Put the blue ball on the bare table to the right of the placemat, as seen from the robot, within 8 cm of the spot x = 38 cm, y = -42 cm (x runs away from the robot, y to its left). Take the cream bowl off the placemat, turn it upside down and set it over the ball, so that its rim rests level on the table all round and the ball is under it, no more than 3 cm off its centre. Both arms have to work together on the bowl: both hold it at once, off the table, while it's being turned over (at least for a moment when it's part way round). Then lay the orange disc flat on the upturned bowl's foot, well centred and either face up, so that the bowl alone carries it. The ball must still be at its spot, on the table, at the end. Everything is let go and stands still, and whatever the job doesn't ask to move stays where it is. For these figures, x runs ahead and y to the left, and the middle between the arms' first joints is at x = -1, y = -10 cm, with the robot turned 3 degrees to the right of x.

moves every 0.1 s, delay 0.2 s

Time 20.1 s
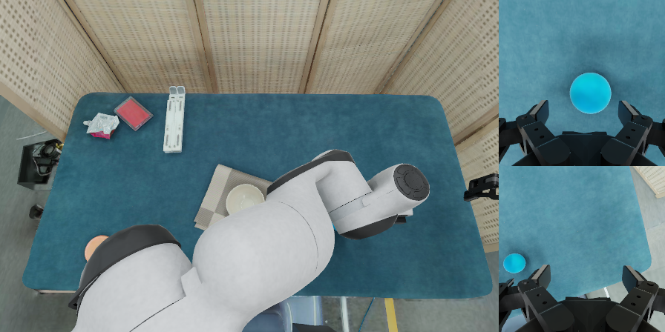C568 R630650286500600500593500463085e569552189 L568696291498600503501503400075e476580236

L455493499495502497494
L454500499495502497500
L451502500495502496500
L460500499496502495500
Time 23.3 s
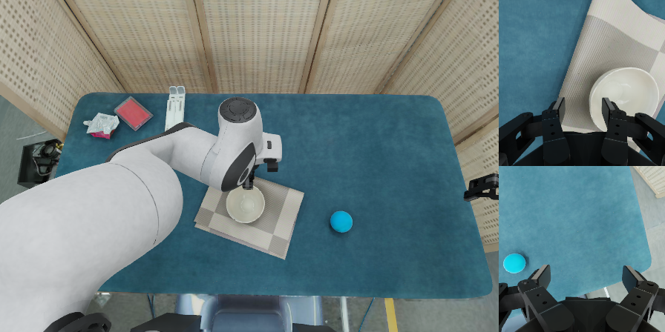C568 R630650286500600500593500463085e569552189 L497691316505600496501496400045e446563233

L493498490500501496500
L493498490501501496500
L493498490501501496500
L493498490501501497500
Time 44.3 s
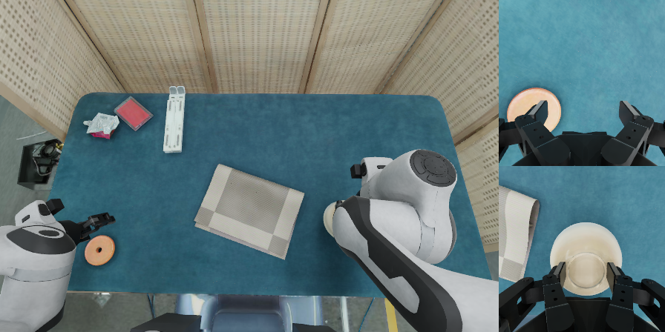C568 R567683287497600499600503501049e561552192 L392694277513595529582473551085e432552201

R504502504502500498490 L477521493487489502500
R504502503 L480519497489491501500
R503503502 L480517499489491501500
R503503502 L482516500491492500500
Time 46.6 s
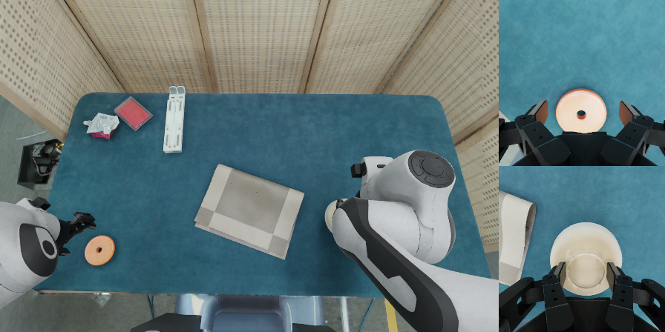C568 R568683288499600501600501501049e561552192 L376701271498600503564499577085e423553208

L498509500497501498500
L498508500497501498500
L498508499497501498500
L499508499498500498500
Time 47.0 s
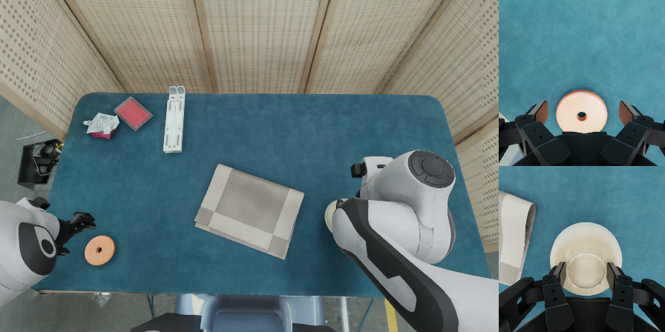C568 R568683288499600501600501501049e561552192 L376701271498600502564499577085e422553209

L499508499498500498500
L499508499498500498500
L499508499498500498500
L499508499498500498500
L499508499498500498500
L499506500
L499504501
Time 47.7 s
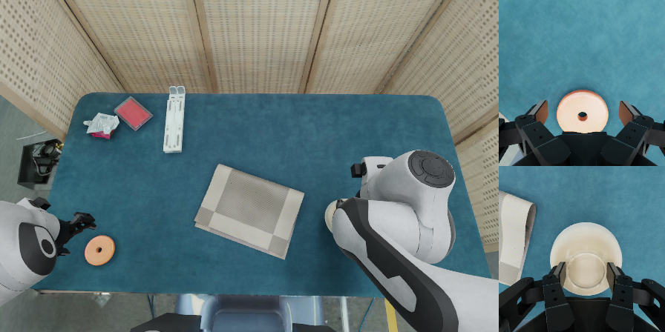C568 R568683288499600501600501501049e561552192 L376702270499600501564500577085e422554209

L500501502
hold
hold
hold
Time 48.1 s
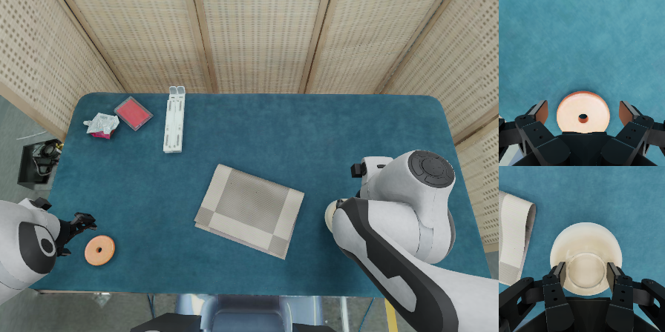C568 R568683288499600501600501501049e561552192 L375704271500600501564499577085e420554210

hold
R500503499
R499506499
R499508499
R499510499
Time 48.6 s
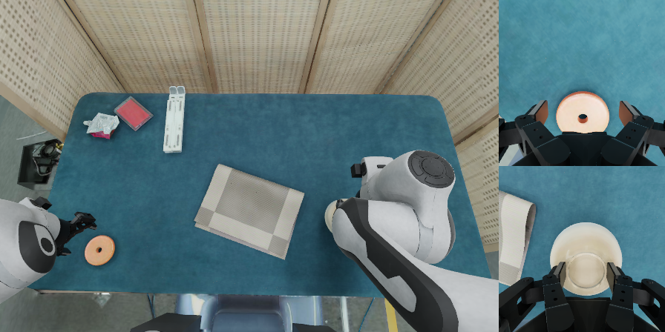C568 R568683288499600501600501501049e561552193 L376704271500600500564500577085e420554211

R499511500
R499511501
R499511502
R499511502
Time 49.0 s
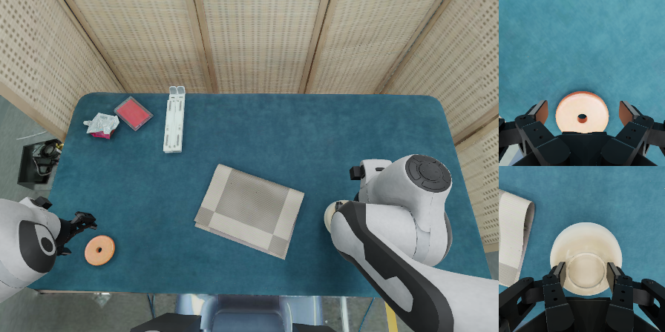C568 R568685287499600501600501501049e561552193 L376703271500600500564500577085e420554211

R499511502
R498511502
R498512501
R497511501
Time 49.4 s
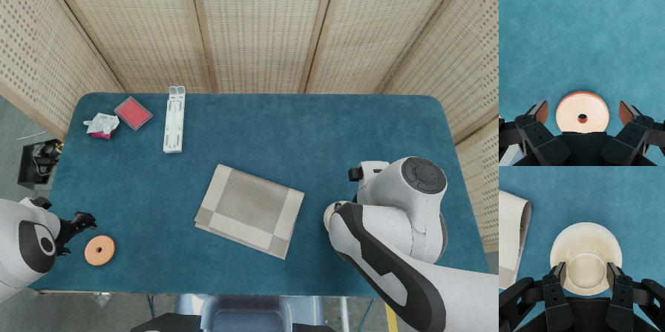C568 R568688287500600501600500501049e561552196 L376703271500600500564500577085e420554211

R497511501
R497511502
R496511502
R496511502
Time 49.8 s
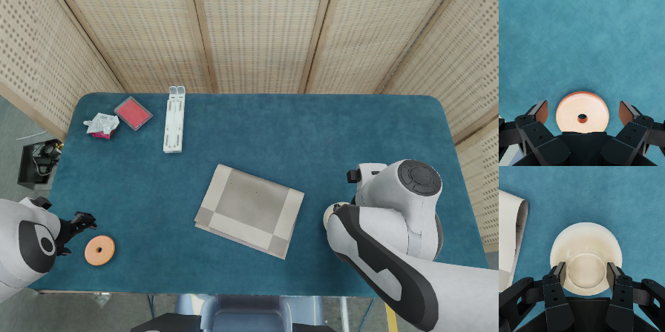C568 R568691287500600501600500501049e560552198 L376703271500600500564500577085e420554211

R495512502
R495511502
R495512502
R495512502
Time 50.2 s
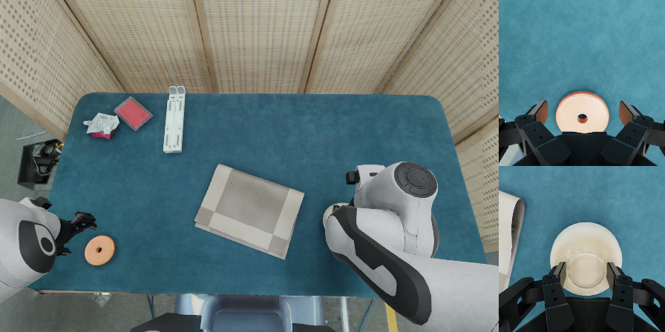C568 R569693287501600501600499501049e560553201 L376703271500600500564500577085e420554211

R494511502
R494512502
R494512503
R495511503
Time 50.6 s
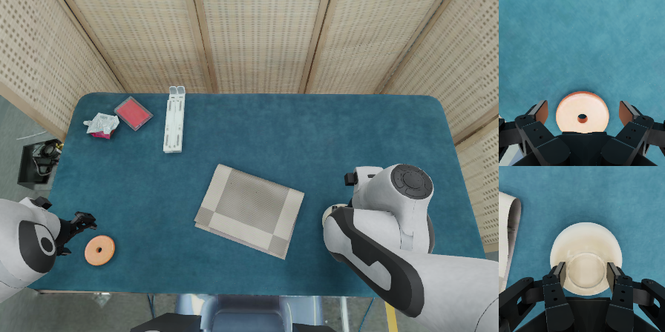C568 R568696287501600501600499500049e560553204 L376703271500600500564500577085e420554211

R495512502
R495512502
R495511503
R495512502
